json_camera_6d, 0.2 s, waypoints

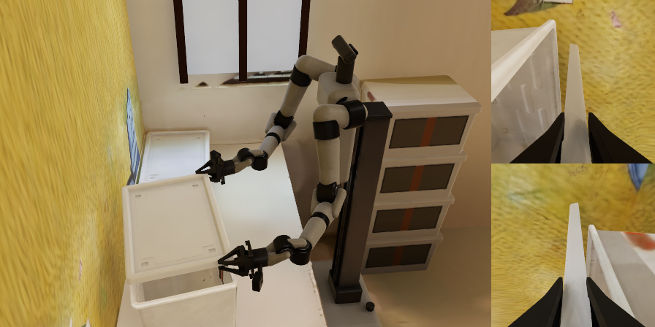R -174 40 1805, -95 22 -24, 4 82 58, 20. L -70 298 1432, -98 14 -12, -5 -82 -57, 20. Camera 1381, 0 -83 -56
{"right": {"position": [-0.174, 0.040, 1.805], "rotation": [-0.323, -0.538, 0.779, 0.037, 0.815, 0.578], "gripper": 0.020}, "left": {"position": [-0.070, 0.298, 1.432], "rotation": [0.176, 0.560, -0.810, -0.045, -0.817, -0.575], "gripper": 0.020}}

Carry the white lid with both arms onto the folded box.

{"right": {"position": [-0.174, 0.015, 1.821], "rotation": [-0.314, -0.541, 0.780, 0.019, 0.818, 0.575], "gripper": 0.000}, "left": {"position": [-0.077, 0.270, 1.447], "rotation": [0.157, 0.560, -0.814, -0.027, -0.821, -0.570], "gripper": 0.000}}
